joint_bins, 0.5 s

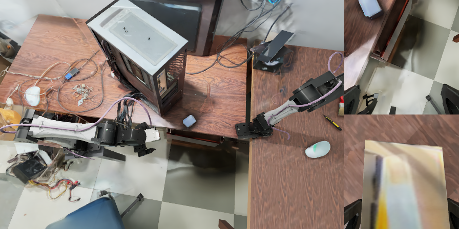R joints -69 94 53 -17 -7 -10, 161 -832 79, 31 -44 -84, -83 -55 -1, 89. L joints -99 88 66 -35 -8 -14, -35 82 164, 5 -56 -83, -99 -13 3, 89. Camera -192 -10 959, 32 -2 -95, -10 -99 -1

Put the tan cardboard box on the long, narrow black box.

128 129 128 129 128 128 255 128 128 128 128 128 128 254
